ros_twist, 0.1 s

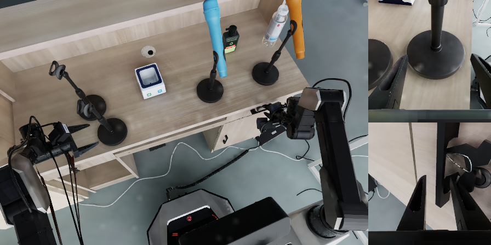R 424 -473 -89, 73 6 -68, 68 -3 73, 26. L 519 237 73, 17 -93 -32, -98 -18 0, 74. Camera 126 37 879, 36 -14 -92, -37 -93 0

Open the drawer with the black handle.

right_twist: {linear: {x: 0.014, y: 0.000, z: 0.009}, angular: {x: -0.09, y: -0.09, z: -0.01}}
right_gripper: {position: 0.000}
left_twist: {linear: {x: 0.000, y: 0.000, z: 0.000}, angular: {x: 0.00, y: 0.00, z: 0.00}}
left_gripper: {position: 0.074}
